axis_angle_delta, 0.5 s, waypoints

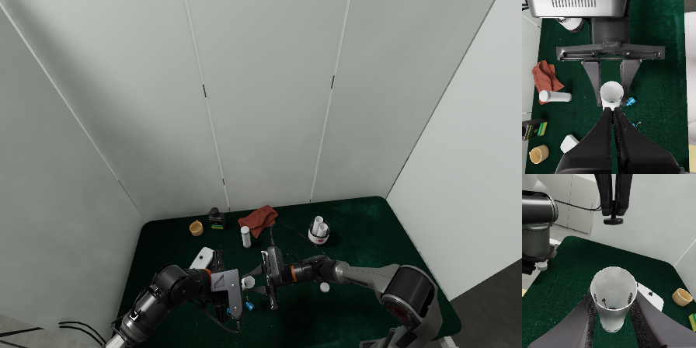R 197 79 224, 0 97 -25, 95 8 31, 31. L 170 103 305, 31 -49 -82, -95 -8 -31, 2. Camera -80 37 975, 70 -4 -71, -8 -100 -3

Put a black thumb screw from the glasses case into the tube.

right position: 0.0 0.0 0.0; rotation: 0.88 0.44 -0.21 0.1; gripper: 0.0
left position: 1.4 -3.1 -2.7; rotation: -0.49 -0.81 0.31 0.6; gripper: 0.0
